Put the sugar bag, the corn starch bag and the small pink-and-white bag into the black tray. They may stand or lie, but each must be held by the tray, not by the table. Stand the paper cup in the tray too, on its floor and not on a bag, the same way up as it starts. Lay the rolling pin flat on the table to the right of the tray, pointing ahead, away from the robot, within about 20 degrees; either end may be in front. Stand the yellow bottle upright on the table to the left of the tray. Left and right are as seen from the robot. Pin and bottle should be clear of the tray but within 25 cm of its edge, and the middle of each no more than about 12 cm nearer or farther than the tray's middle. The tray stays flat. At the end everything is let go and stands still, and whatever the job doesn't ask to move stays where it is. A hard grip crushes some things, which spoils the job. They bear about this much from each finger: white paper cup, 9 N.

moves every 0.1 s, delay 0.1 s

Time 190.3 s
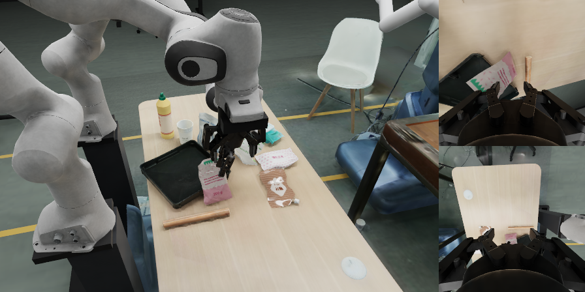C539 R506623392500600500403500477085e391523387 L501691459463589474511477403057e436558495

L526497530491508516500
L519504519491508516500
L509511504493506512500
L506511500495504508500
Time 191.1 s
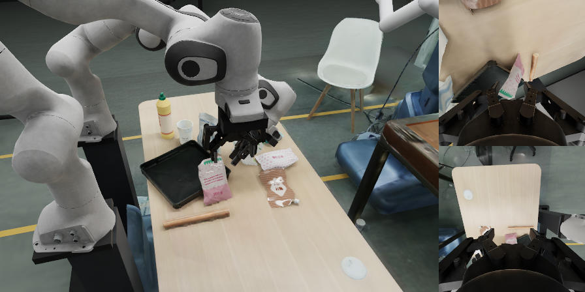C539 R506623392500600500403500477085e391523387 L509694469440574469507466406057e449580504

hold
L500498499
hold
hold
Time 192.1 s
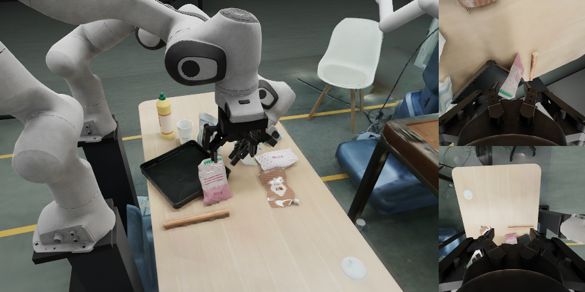C539 R506623392500600500403500477085e391523387 L507696468440573468504463407057e449579504

L480524491494504498500
L482523491493505497500
L485520492493505497500
L489514495496503499500
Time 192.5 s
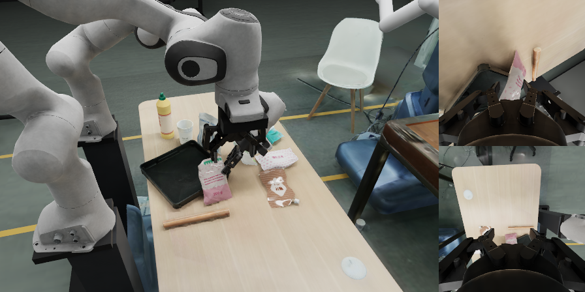C539 R506623392500600500403500477085e391523387 L499705465440572466496455411057e449579504

L492511496
L497506498
L500502499
hold
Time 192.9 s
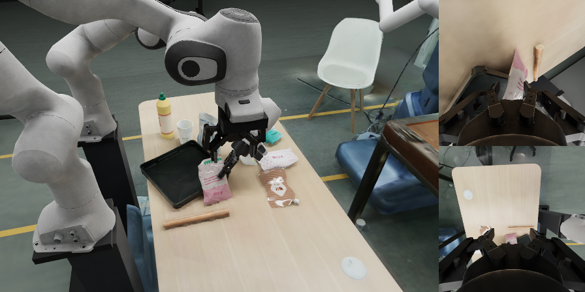C539 R506623392500600500403500477085e391523387 L497707464440572465496453412057e449580504

hold
hold
hold
L500498496500500500460
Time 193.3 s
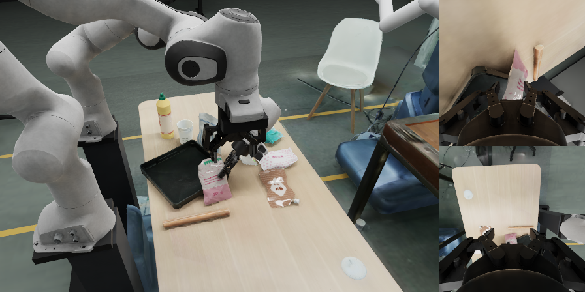C539 R506623392500600500403500477085e391523387 L497707464440572465496453412057e449580503

L500496492500500500460
L499496493500500500460
L499498497500500500460
L499500501500500500465
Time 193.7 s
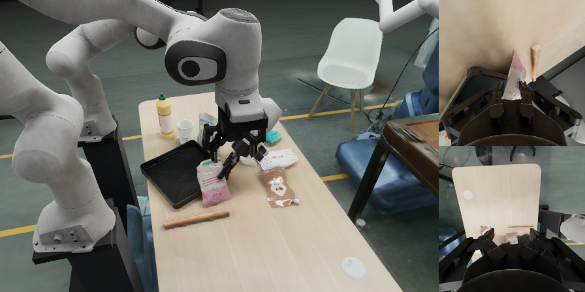C539 R506623392500600500403500477085e391523387 L497706461440572465496453412027e449579503

L500502503500500500473
L500502502501500500475
L500502502501500499475
L500502501501500499476
L500502501
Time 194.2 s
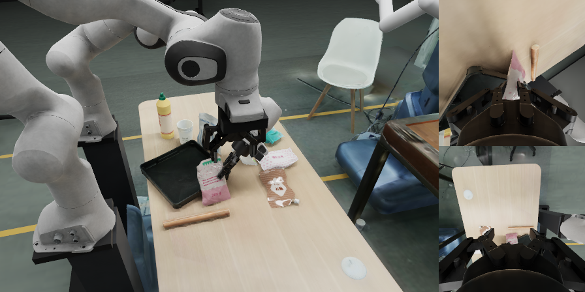C539 R506623392500600500403500477085e391523387 L497706461440572464496453412024e448579503

L500502501
L500502501
L500502501
L500502501
L500502501
L500502501
L500494501
L500485501
L500476500
L499469498
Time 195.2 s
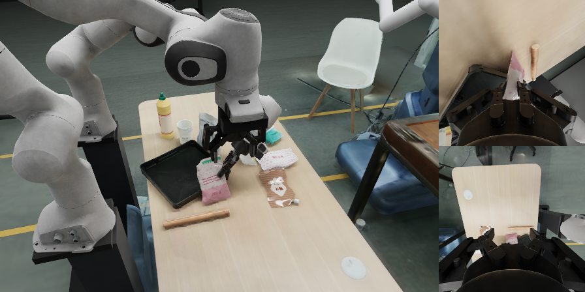C539 R506623392500600500403500477085e391523387 L497702462441573466495454411022e447575503

L495469500497504499478
L491470502495509497481
L484478505490517494481
L480486507487523492481
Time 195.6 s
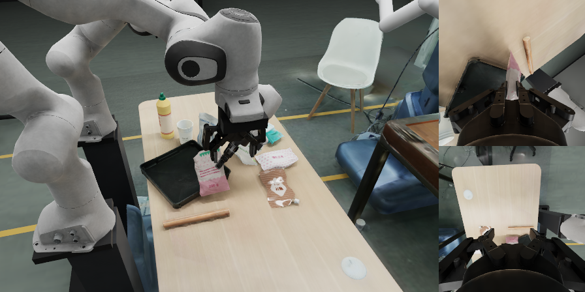C539 R506623392500600500403500477085e391523387 L495692463440574470480449416019e444567504

L473494511485525493490
L469496513485525494490
L461495517484524497490
L457497519484524498490
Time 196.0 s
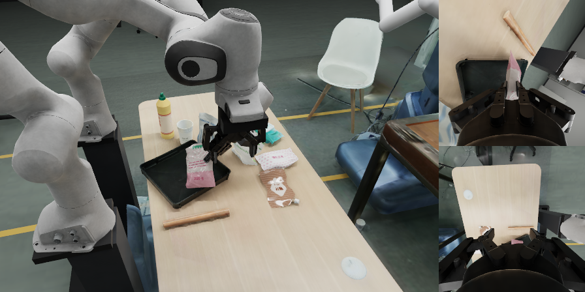C539 R506623392500600500403500477085e391523387 L482691469437574477447437443019e440560507

L454500520483524500490
L456502520483525501490
L461502517484525504490
L466503515485525506490
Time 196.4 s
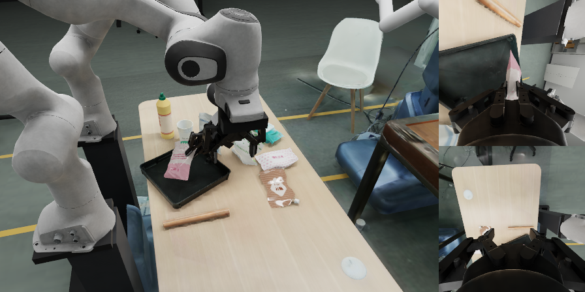C539 R506623392500600500403500477085e391523387 L464693478429569486434427482019e438557510

L475504510486524508490
L479505508487522509490
L487505505490518509490
L492503504493515508490
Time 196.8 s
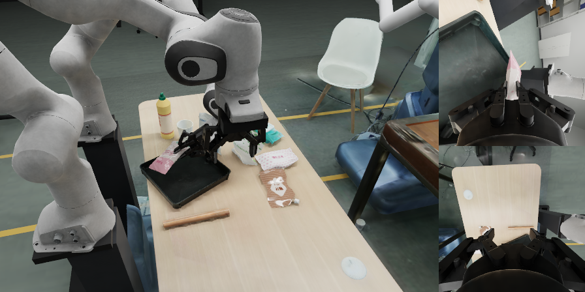C539 R506623392500600500403500477085e391523387 L454697483419559499442420517019e441561510

L496506502496508504490
L498510499
L498506500
hold
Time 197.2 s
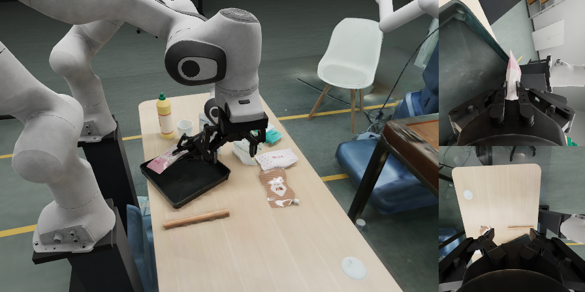C539 R506623392500600500403500477085e391523387 L453701483418557504446419523019e444565510

L501495498
L501494498
L499495498
L500496498
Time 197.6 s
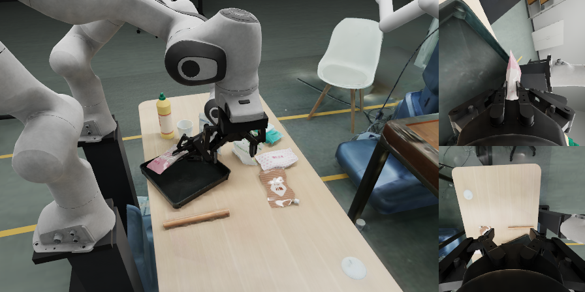C539 R506623392500600500403500477085e391523387 L453701483417556504446419523019e444566510

L500498499
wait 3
L501508500
L502516501
L503524501
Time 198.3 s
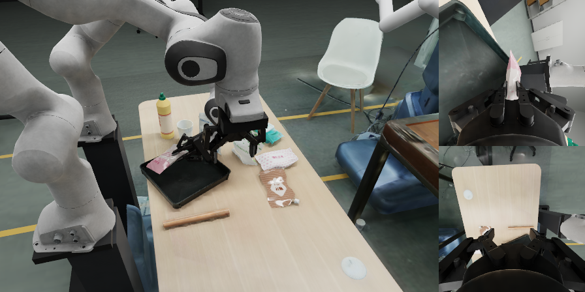C539 R506623392500600500403500477085e391523387 L453702483417556503446419523019e445568510

L503525501
L503519500
L503515501
L503516501
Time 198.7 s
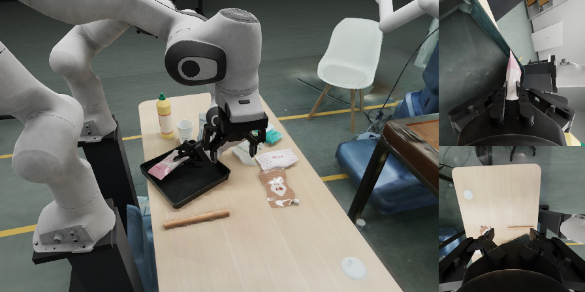C539 R506623392500600500403500477085e391523387 L454709483416555503447418523019e447573510

L502520501
L502518501
L503513502
L503512501
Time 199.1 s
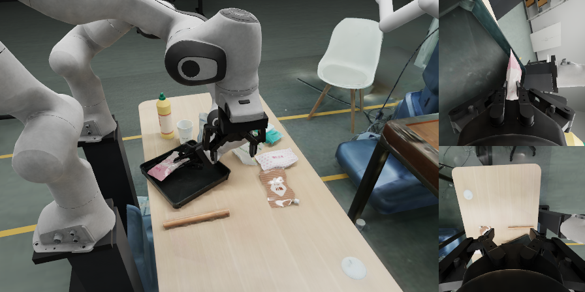C539 R506623392500600500403500477085e391523387 L454710483416554502448418523019e448575509

L503512501
L503512501
L503512501
L503512501
L503512501
L503512501
L503512501
L503512501
L503512501
L503512501
L503512501501500497533
L503512501501500497533
L503512501501500497533
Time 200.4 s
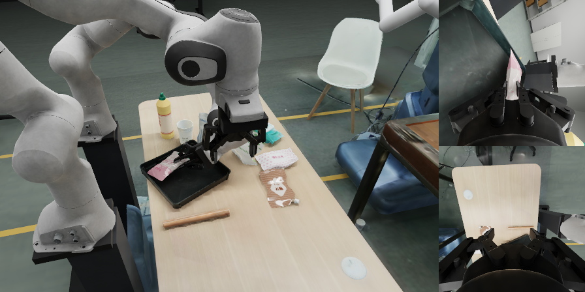C539 R506623392500600500403500477085e391523387 L455712483417556503446419523028e448576509

L499505500500500500524
L501499500500500500515
L501499501500500500507
hold
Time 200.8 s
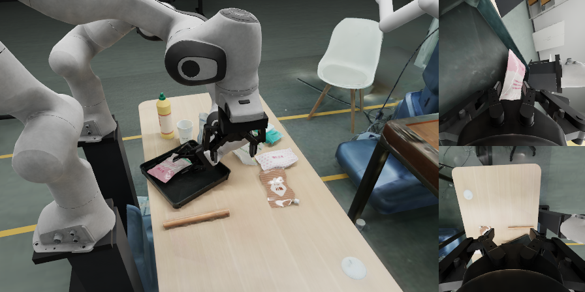C539 R506623392500600500403500477085e391523387 L455713483417556503446419523052e448577509

hold
hold
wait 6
L507500499500500498500
L513501499500500495500
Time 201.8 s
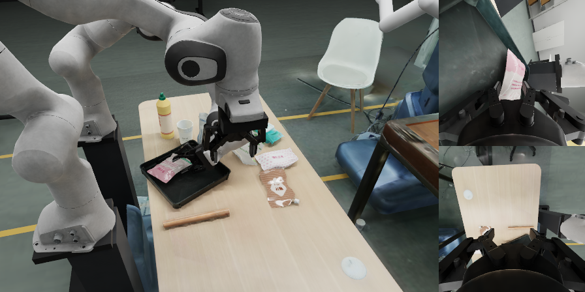C539 R506623392500600500403500477085e391523387 L455714483417556503446419523052e448576509

L517500499500500493500
L515499500500500494500
L512500500500500495500
L511501500500500495500
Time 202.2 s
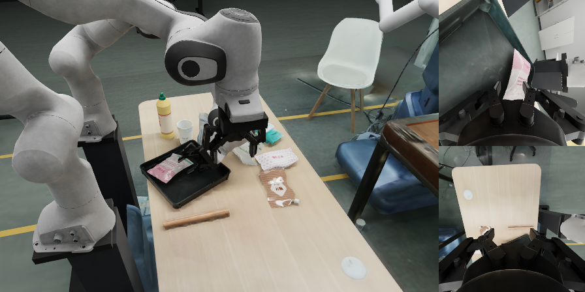C539 R506623392500600500403500477085e391523387 L462714483423563502439424523052e448575509

L506501500
hold
L498499501
hold
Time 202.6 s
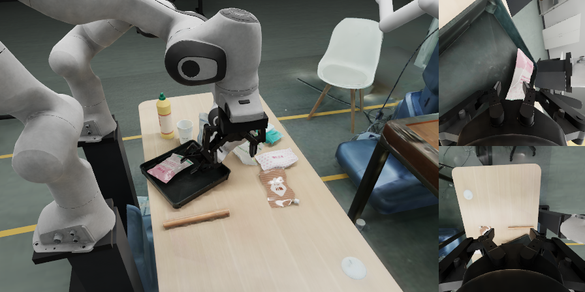C539 R506623392500600500403500477085e391523387 L463714483424565502437426523052e447574509

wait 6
L503489500
L506478500
L511460506500497499500
L514452511499494497500
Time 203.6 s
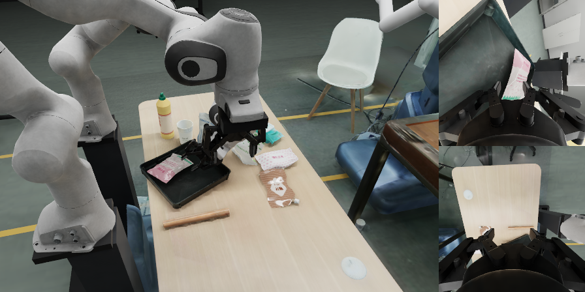C539 R506623392500600500403500477085e391523387 L466706484425566502436427522052e444567511

L516455523500485490500
L516462530501477485500
L514468536503473482500
L514469538504474483500
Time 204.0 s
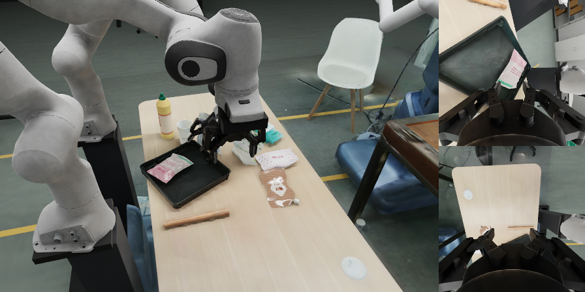C539 R506623392500600500403500477085e391523387 L473691494438577487422438503052e434552516

L517468537506475483500
L517468537508475484500
L517467541509476486500
L519468543510476487500
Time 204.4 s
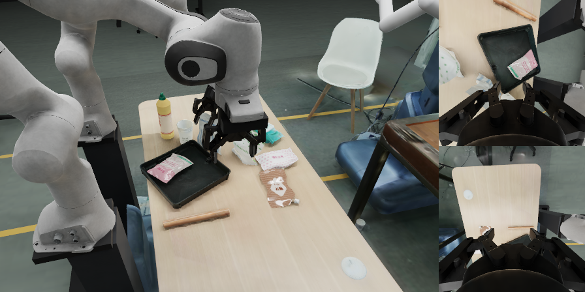C539 R506623392500600500403500477085e391523387 L481676513469592478416463462052e416536520

L518477537511476489500
L513487529512476489500
L506501515512480492500
L503506508511484494500
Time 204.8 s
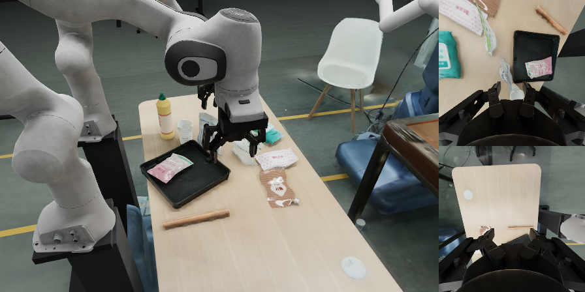C539 R506623392500600500403500477085e391523387 L488669526491599487430484430052e406530519

L501509503508489497500
L502510502506492497500
L500507501503496499500
L501504500
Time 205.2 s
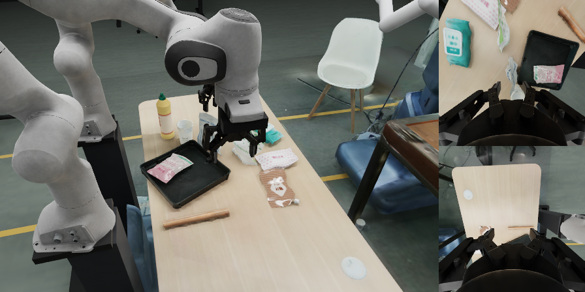C539 R506623392500600500403500477085e391523387 L488672527496600495439493421052e406530518

L501500500
hold
hold
hold
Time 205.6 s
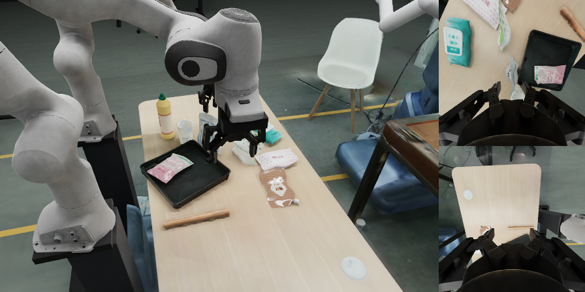C539 R506623392500600500403500477085e391523387 L488672527495600495439493421052e407531518

L500511500500499500500
L500523499
L500536498500498500500
L499539498
L500529498
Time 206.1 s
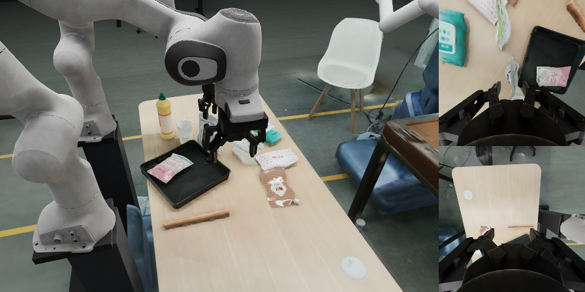C539 R506623392500600500403500477085e391523387 L487684526495600495441493420052e414534519

L501521499499499499500
L502508499
L501502499
hold
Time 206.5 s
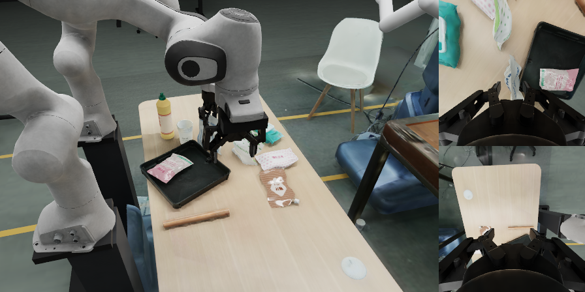C539 R506623392500600500403500477085e391523387 L487689526496600494441493419052e419537520

hold
hold
hold
L500500500500500500460
L500500500500500500460
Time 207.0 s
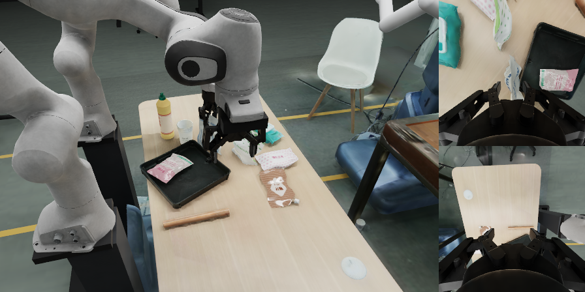C539 R506623392500600500403500477085e391523387 L487689526496600494441493419050e419537520

L500500500500500500460
L500500500500500500460
L500500500500500500469
L501500500500500500478
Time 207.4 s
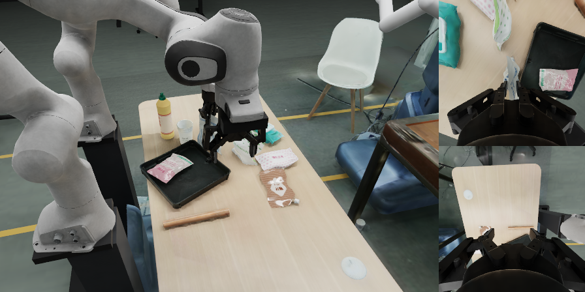C539 R506623392500600500403500477085e391523387 L487689526495600494441492419019e418537520

L501500500500500500481
L501500500500500500481
L501500500500500500481
hold
L500488500
L499476499
L492459490500505500490
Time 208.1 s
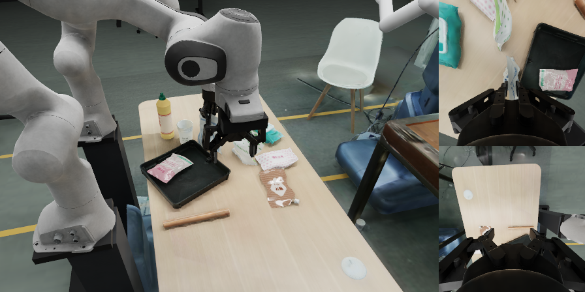C539 R506623392500600500403500477085e391523387 L487687526496600494441492419019e416536519

L484452480500510500490
L473462463500519500490
L468473455501526500490
L471493461501523500490
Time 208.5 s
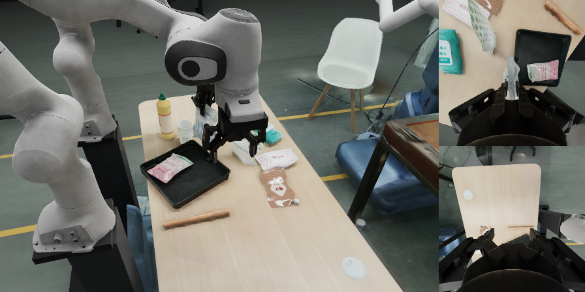C539 R506623392500600500403500477085e391523387 L481671515495600495425493434019e401528515

L479502472500519500490
L491512490500510500490
L496517496
L500512499
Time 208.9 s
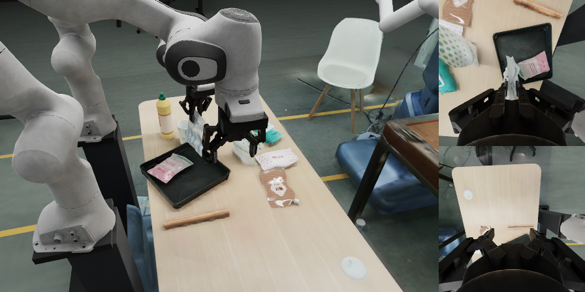C539 R506623392500600500403500477085e391523387 L473673505493600496413492452019e397526512

L500504499
L501497500
L500497500
hold
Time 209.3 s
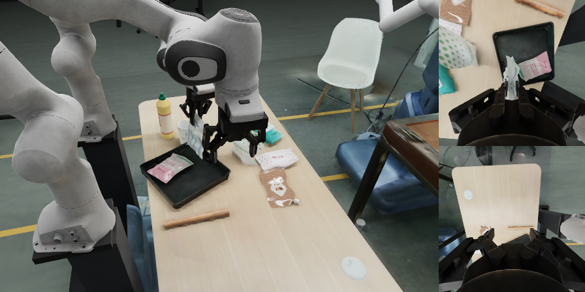C539 R506623392500600500403500477085e391523387 L473674505494600496413493452019e399527512

hold
hold
hold
hold
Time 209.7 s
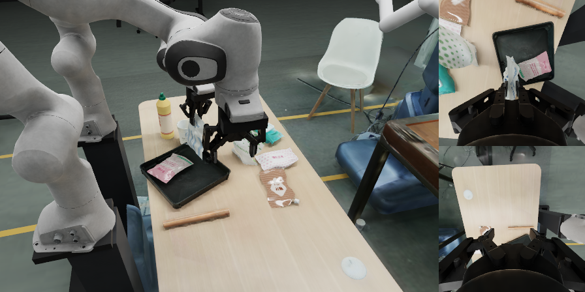C539 R506623392500600500403500477085e391523387 L473674505494600497413493452019e400527512

L500511500
L500522500
L501530500
L502527501
L503518501
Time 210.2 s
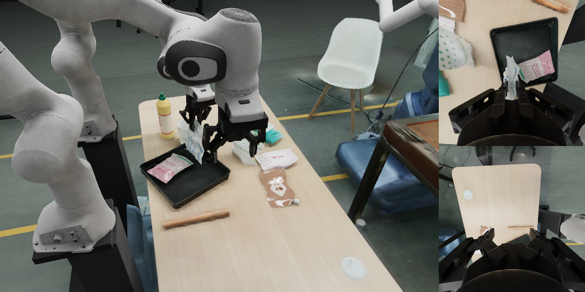C539 R506623392500600500403500477085e391523387 L473684505493600497413492452019e407530513

L502515500
L501509500
L501504500
hold
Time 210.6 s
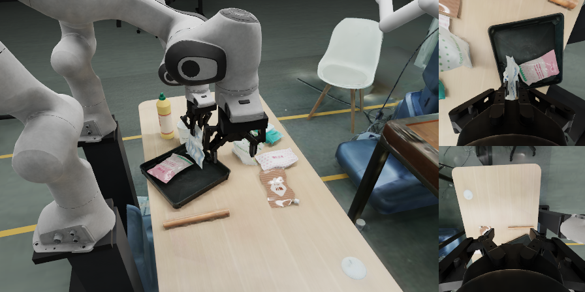C539 R506623392500600500403500477085e391523387 L473687505493600497413493452019e411532513

hold
hold
hold
hold
L500501500500500500536
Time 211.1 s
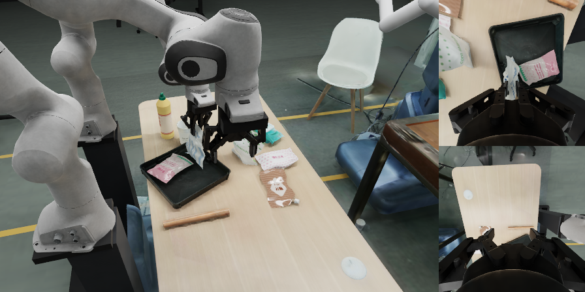C539 R506623392500600500403500477085e391523387 L473687505493600497413493452018e411532513

L500501500500500500537
L500501500500500500536
L500501500500500500528
L499501500500500500519
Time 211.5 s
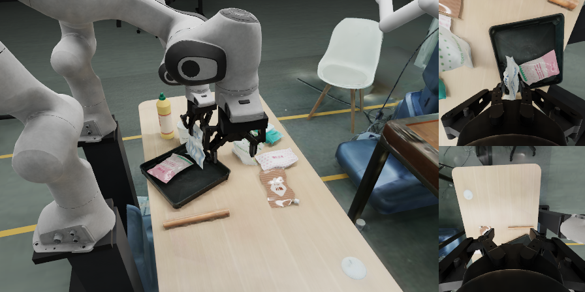C539 R506623392500600500403500477085e391523387 L473687505494600497413493452045e411532513

L499501500500500500510
hold
hold
hold
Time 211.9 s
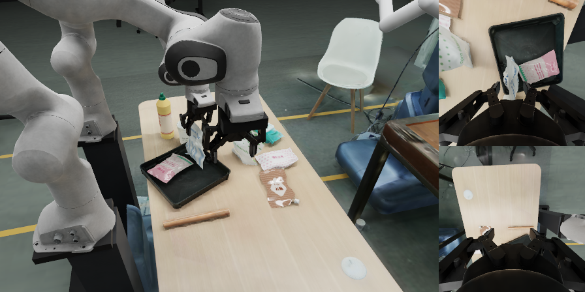C539 R506623392500600500403500477085e391523387 L473687505494600497413493452055e409531513

hold
L501489500
L501478501
L507459501
L512449501
L532454501500492500500
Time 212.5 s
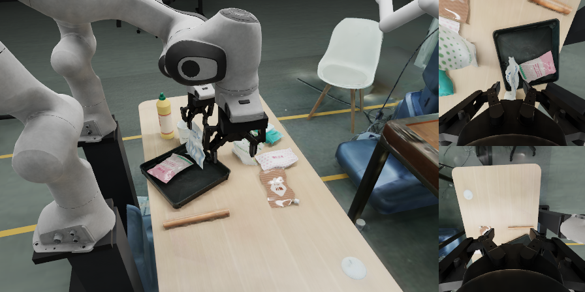C539 R506623392500600500403500477085e391523387 L477674506494600497413494451055e404529513

L547465501501485499500
L560487501501483499500
L562500501501483499500
L561506501502483499500
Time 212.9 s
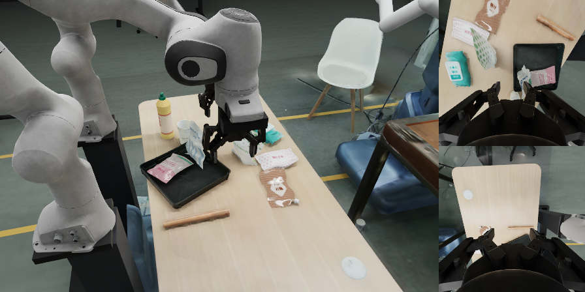C539 R506623392500600500403500477085e391523387 L495665506497600497425496434055e404529513

L559506501502484499500
L549503500502487500500
L542503501501489500500
L528502501501492500500
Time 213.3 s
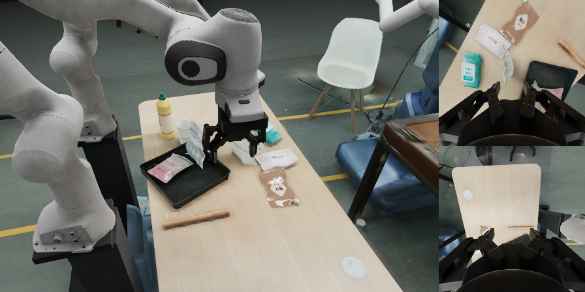C539 R506623392500600500403500477085e391523387 L519668507499600499442499418055e421538513

L521500500501495500500
L509500499
L503499500
hold
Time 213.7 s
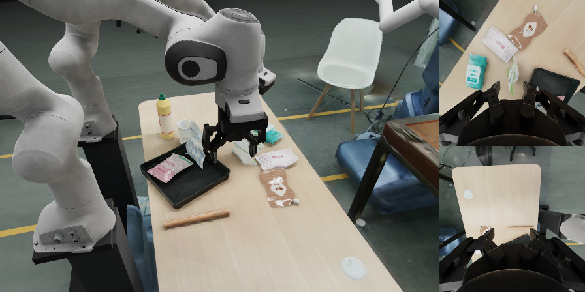C539 R506623392500600500403500477085e391523387 L525668507500600500446500416055e425542512

hold
hold
hold
hold
hold
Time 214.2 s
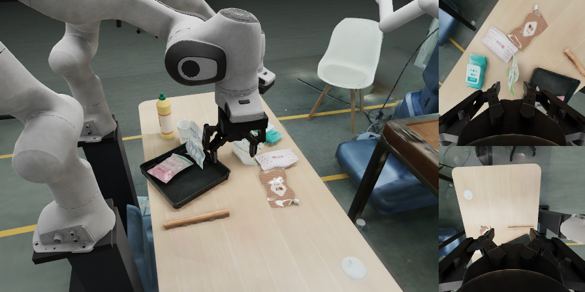C539 R506623392500600500403500477085e391523387 L525668507499600501446500416055e425542512

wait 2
L500512499
L500523499499501500500
L501536499499502499500
L502540499500502499500
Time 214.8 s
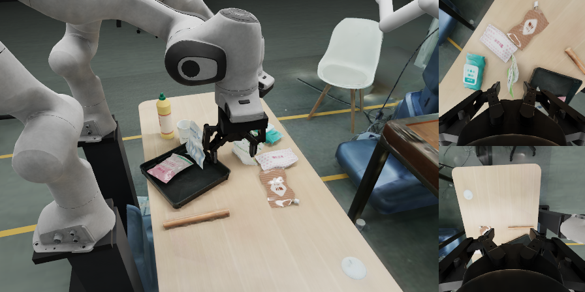C539 R506623392500600500403500477085e391523387 L524676507499600500445499417055e428545512

L501530500
L502521500500501500500
L503508501
L502502501
